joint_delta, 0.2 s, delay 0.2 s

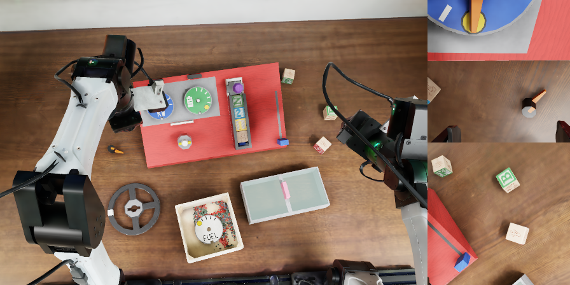R joints -7 62 62 -54 0 33, 289 -286 230, 60 -7 -80, -50 -82 -30, 88. L joints -7 110 95 -67 -8 67, 397 222 131, 15 11 -98, -93 -31 -18, 54. Camera 34 36 895, 36 -2 -93, -4 -100 1

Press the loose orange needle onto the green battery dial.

R500500500500500500501 L570508454498554801494
